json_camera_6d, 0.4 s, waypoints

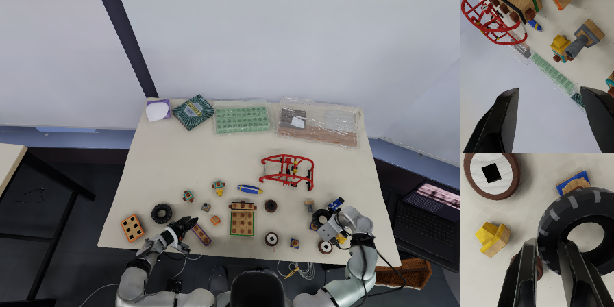R 387 283 928, 0 47 88, -57 -73 38, 16. L -144 246 905, 66 -40 63, -65 12 75, 50. Camera 1021, 0 -48 -88
{"right": {"position": [0.387, 0.283, 0.928], "rotation": [-0.823, 0.500, -0.268, -0.567, -0.729, 0.384], "gripper": 0.016}, "left": {"position": [-0.144, 0.246, 0.905], "rotation": [0.380, 0.907, 0.182, -0.649, 0.121, 0.751], "gripper": 0.050}}

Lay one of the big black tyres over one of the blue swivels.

{"right": {"position": [0.377, 0.293, 0.930], "rotation": [-0.827, 0.494, -0.268, -0.562, -0.733, 0.383], "gripper": 0.000}, "left": {"position": [-0.144, 0.246, 0.905], "rotation": [0.380, 0.907, 0.183, -0.649, 0.121, 0.751], "gripper": 0.051}}
